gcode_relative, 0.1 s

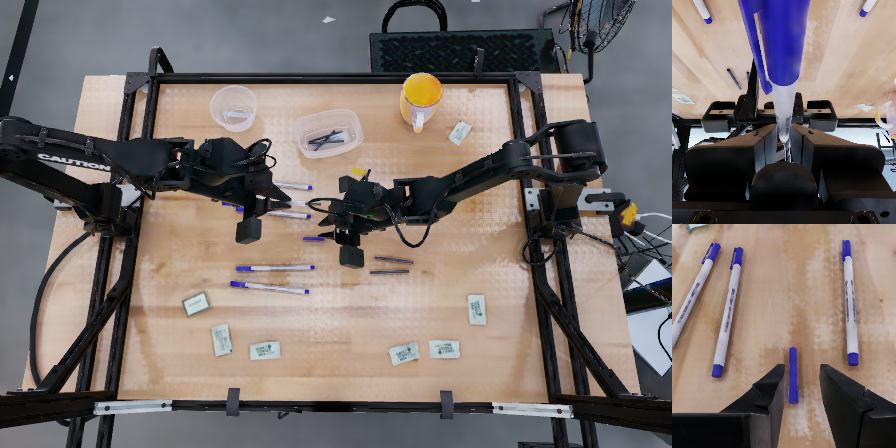R -23 16 53, -1 77 -64, 100 1 0, 19. L -2 86 153, 0 -76 -65, 100 -1 0, 8. Camera -309 -17 972, 31 1 -95, 1 -100 -1

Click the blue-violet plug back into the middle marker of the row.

T1 G91 G1 X-1.2 Y-1.0 Z-4.2 A-0.2 B0.0 C0.0 S19.8
T2 G91 G1 X0.0 Y0.0 Z0.0 A0.0 B0.0 C0.0 S0.0
